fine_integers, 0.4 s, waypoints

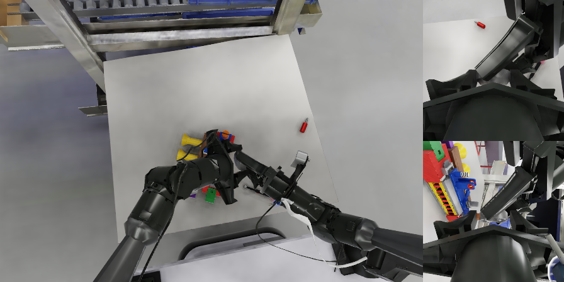R 271 -16 125, 76 64 -12, 6 11 99, 57. L 273 -9 130, 19 -67 -71, -98 -7 -19, 48. Camera 161 84 750, 27 -6 -96, -19 -98 1
27098,-1585,12528,7999,18258,15950,5691,27315,-889,12997,18408,-18496,9348,4755

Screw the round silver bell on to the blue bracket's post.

25364,-3338,12611,8119,18219,15831,5569,27439,66,13595,18088,-19980,9905,344
